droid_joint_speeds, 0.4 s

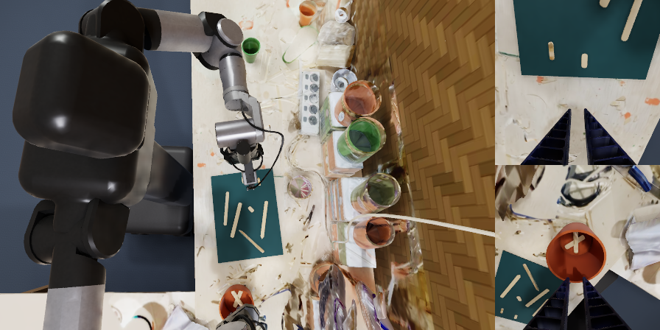R joints -28 -98 35 -103 -97 71 -22, 286 -435 168, 0 0 -100, -79 -62 0, 20. L joints -56 30 -60 -107 54 94 86, 287 27 75, 2 -9 -100, -97 -24 0, 19. Camera 309 -190 1102, -1 19 -98, 100 4 0

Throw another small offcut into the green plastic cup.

[0.00, 0.00, 0.00, 0.00, 0.00, 0.00, 0.00, 0.81, -0.15, -0.35, -0.14, 0.40, -0.04, -0.13, 0.01, 0.82]
